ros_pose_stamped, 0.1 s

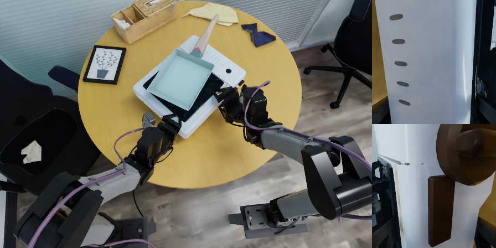R 409 -131 124, 77 45 -46, -33 -33 -88, 71. L 334 33 118, 77 -50 -39, 24 -35 91, 71. Camera 20 17 813, 40 -3 -92, -10 -99 -1
right_pose: {position: {x: 0.4092, y: -0.1315, z: 0.1245}, orientation: {x: -0.764, y: 0.380, z: -0.284, w: 0.437}}
right_gripper: {position: 0.0712}
left_pose: {position: {x: 0.3345, y: 0.0331, z: 0.1176}, orientation: {x: 0.762, y: 0.338, z: 0.303, w: 0.461}}
left_gripper: {position: 0.0708}

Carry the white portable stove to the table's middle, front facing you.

right_pose: {position: {x: 0.4309, y: -0.1281, z: 0.1340}, orientation: {x: -0.706, y: 0.460, z: -0.321, w: 0.431}}
right_gripper: {position: 0.0305}
left_pose: {position: {x: 0.3744, y: 0.0435, z: 0.1373}, orientation: {x: 0.763, y: 0.301, z: 0.247, w: 0.516}}
left_gripper: {position: 0.0299}
